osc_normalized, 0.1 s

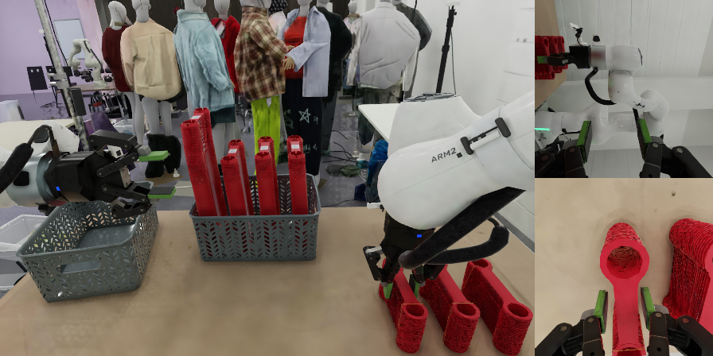R 404 -248 66, 0 0 -100, -2 -100 0, 35. L 396 132 314, -3 -100 0, 0 0 100, 50. Camera -40 -44 507, 90 5 -42, 3 -100 -5

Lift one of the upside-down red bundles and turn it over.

[0.000, 0.000, 0.086, 0.000, 0.000, 0.000, -0.07, 0.000, 0.000, 0.000, 0.000, 0.000, 0.000, -0.22]
